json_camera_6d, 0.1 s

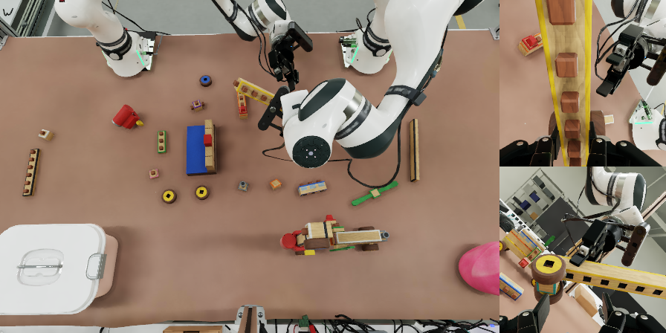R 119 -271 850, 2 90 -44, -70 -30 -65, 64. L 136 -171 797, 6 -42 91, 50 -78 -39, 32. Camera 933, -2 -35 -94
{"right": {"position": [0.119, -0.271, 0.850], "rotation": [0.716, -0.318, -0.622, -0.698, -0.301, -0.649], "gripper": 0.064}, "left": {"position": [0.136, -0.171, 0.797], "rotation": [-0.867, -0.474, -0.157, 0.495, -0.776, -0.392], "gripper": 0.032}}

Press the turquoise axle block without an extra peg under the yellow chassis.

{"right": {"position": [0.059, -0.277, 0.838], "rotation": [0.712, -0.325, -0.623, -0.702, -0.298, -0.647], "gripper": 0.064}, "left": {"position": [0.151, -0.155, 0.816], "rotation": [-0.905, -0.419, 0.074, 0.375, -0.868, -0.327], "gripper": 0.000}}
